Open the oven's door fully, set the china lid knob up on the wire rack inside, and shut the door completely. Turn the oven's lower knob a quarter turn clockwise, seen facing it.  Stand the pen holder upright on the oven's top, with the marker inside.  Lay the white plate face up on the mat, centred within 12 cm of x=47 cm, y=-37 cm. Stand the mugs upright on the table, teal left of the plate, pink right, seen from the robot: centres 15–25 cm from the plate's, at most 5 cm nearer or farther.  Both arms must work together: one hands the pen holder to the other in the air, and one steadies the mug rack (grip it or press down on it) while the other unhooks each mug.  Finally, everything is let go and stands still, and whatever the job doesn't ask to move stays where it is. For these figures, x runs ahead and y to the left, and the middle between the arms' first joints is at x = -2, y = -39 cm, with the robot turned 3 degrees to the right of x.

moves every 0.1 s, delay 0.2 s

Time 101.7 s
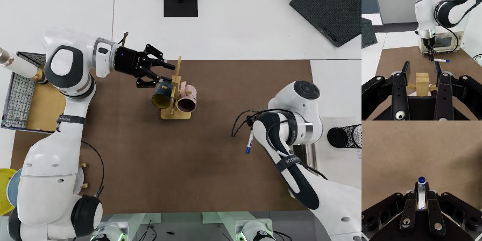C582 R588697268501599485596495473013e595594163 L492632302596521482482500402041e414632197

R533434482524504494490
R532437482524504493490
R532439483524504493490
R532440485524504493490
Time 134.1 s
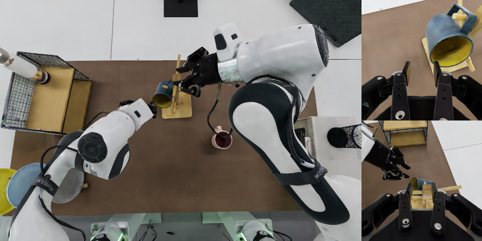C582 R495631300432572513520501598040e589609184 L466671290516583553597497475040e416591149

R498501507 L503498497
R499499504 L500499497
R499497501 L498499497
R500497499 L499499497
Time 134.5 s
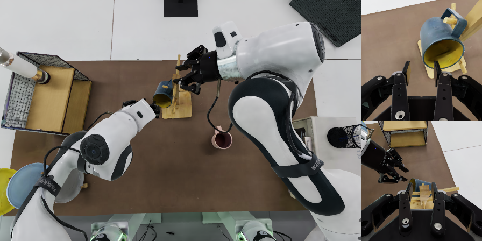C582 R494633303431571513519500598040e588611186 L468671290518582554597495475040e416591149

R500498498 L499499497
L499500497
L499501497
R501501499 L499501497
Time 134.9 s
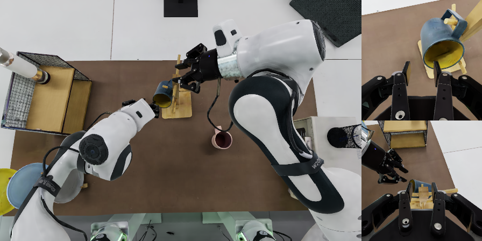C582 R494632303430571513518500598040e588612186 L468670290518582554597495476040e416591149

R502501499 L499501497
R502501499 L500501498
R501501499
R501501499
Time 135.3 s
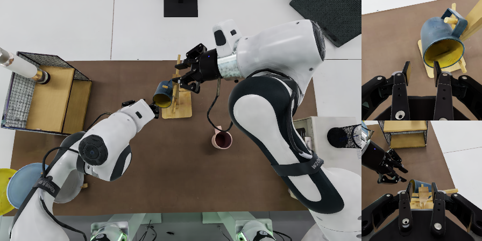C582 R494632303430571513518500598040e588612186 L468670289518582554597495476040e416591149

R501501499
R501501499
R501505499 L501502502
R501509500500499499500 L501504503
R499519502500497499500 L503510507501499500500
R498527505501495500500 L505515511
R498529506501495500500 L507521516502498500500
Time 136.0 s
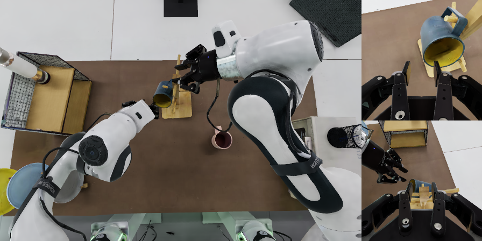C582 R494633302431571512518500598040e588612187 L468671289518582554597494476040e416591149

R497528507501495501500 L509526520502497500500
R498519506501497501500 L511528522502496499500
R498511505 L511528523502496499500
R498504504 L510522521502497500500
